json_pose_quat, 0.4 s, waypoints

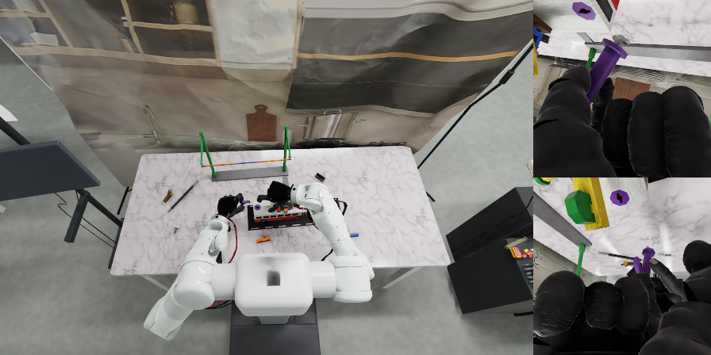R 379 19 235, -36 45 -82, -72 -69 -7, 47, tips -10 -132 203, -15 -178 194, -12 -132 120, 20 -127 119, 24 -145 107. L 407 126 192, 29 -78 -56, 94 33 3, 12, tips -6 147 204, -3 161 189, -15 134 118, 3 130 110, 11 131 104. Camera -185 2 1382, 52 1 -85, -2 -100 -2
{"right": {"position": [0.379, 0.019, 0.235], "rotation": [0.149, -0.881, 0.364, 0.264], "gripper": 0.047, "thumb": [-0.010, -0.132, 0.203], "index": [-0.015, -0.178, 0.194], "middle": [-0.012, -0.132, 0.120], "ring": [0.020, -0.127, 0.119], "little": [0.024, -0.145, 0.107]}, "left": {"position": [0.407, 0.126, 0.192], "rotation": [0.390, 0.518, 0.716, -0.259], "gripper": 0.012, "thumb": [-0.006, 0.147, 0.204], "index": [-0.003, 0.161, 0.189], "middle": [-0.015, 0.134, 0.118], "ring": [0.003, 0.130, 0.110], "little": [0.011, 0.131, 0.104]}}

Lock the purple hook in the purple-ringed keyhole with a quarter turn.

{"right": {"position": [0.378, 0.021, 0.235], "rotation": [0.149, -0.881, 0.363, 0.265], "gripper": 0.050}, "left": {"position": [0.429, 0.084, 0.177], "rotation": [0.431, 0.521, 0.637, -0.369], "gripper": 0.000, "ring": [0.003, 0.130, 0.109]}}
